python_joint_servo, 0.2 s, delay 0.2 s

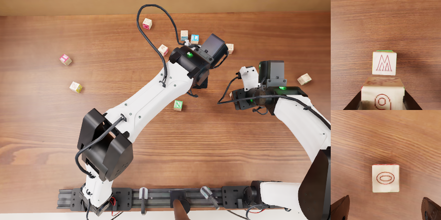R joints -2 89 51 -29 -6 -16, 341 -242 63, 38 9 -92, 26 -96 1, 64. L joints -43 119 108 -61 -15 -37, 375 -42 145, 39 -3 -92, -8 -100 0, 30. Camera 64 30 787, 30 1 -95, -1 -100 -1
right.servo_j([-0.031, 1.562, 0.885, -0.502, -0.101, -0.281])
right.gripper.move(0.064)
left.servo_j([-0.757, 2.078, 1.884, -1.064, -0.261, -0.645])
left.gripper.move(0.030)

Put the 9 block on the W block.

right.servo_j([-0.034, 1.553, 0.875, -0.495, -0.129, -0.302])
left.servo_j([-0.766, 2.080, 1.904, -1.064, -0.284, -0.658])
left.gripper.move(0.014)
